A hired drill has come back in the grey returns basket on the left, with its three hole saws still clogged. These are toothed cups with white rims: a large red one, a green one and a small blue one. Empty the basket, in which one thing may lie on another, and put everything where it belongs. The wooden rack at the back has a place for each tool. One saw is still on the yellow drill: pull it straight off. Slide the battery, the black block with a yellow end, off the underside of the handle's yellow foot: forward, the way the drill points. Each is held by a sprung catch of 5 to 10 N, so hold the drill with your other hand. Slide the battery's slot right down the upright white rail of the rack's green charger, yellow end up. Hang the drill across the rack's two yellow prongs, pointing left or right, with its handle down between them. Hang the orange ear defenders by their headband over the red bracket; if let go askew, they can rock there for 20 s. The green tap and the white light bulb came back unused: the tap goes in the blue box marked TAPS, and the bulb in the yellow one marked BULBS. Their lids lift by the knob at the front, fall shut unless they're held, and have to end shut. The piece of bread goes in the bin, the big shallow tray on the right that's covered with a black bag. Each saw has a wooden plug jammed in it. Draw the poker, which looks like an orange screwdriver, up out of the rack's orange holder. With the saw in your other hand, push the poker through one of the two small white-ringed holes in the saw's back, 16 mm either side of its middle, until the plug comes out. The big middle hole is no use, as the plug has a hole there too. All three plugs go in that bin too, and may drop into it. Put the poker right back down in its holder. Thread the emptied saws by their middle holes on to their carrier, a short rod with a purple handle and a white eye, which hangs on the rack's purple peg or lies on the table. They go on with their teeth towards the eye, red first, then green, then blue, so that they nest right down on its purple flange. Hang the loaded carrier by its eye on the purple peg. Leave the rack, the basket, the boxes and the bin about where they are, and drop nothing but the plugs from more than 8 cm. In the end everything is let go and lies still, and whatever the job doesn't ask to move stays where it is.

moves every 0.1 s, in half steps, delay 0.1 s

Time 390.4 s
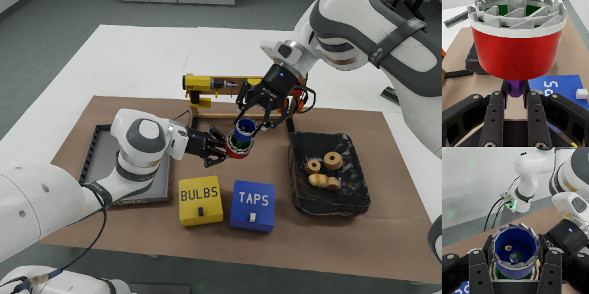C554 R513611342443560444421477557052e601584273 L509648351588548505496518402022e407577246

R500516503
R500512503
R501510501
R501506501
R501506501
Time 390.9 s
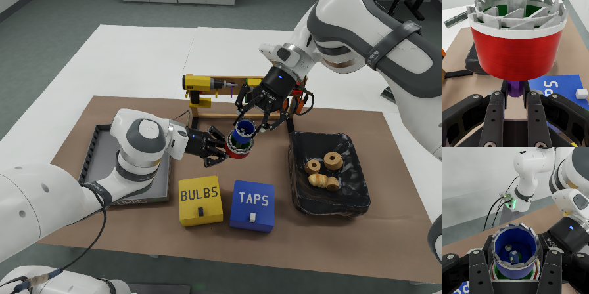C554 R513612342442560445421477557052e601584273 L509648351588548505496518402022e407577246

R501504501
R501504501
R501504501
hold
hold
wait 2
